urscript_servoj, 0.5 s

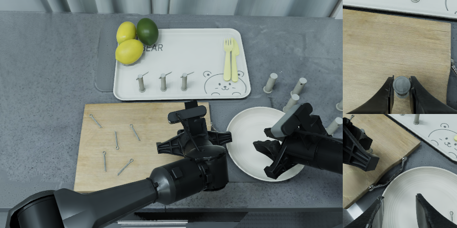R joints 2 68 -49 47 50 -71, 288 -167 133, 49 55 -67, 75 -66 1, 31. L joints -61 110 -88 44 64 -92, 330 -14 65, 64 13 -76, 21 -98 1, 12. Camera 5 11 705, 51 2 -86, 3 -100 -1
servoj([0.0350, 1.1798, -0.8581, 0.8175, 0.8640, -1.2390]) # right
rq_move(175) # right
servoj([-1.0648, 1.9243, -1.5347, 0.7735, 1.1193, -1.6038]) # left
rq_move(223) # left

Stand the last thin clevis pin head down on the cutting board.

rq_move(173) # right
servoj([-1.0644, 1.9357, -1.5049, 0.7886, 1.0947, -1.6368]) # left
rq_move(255) # left
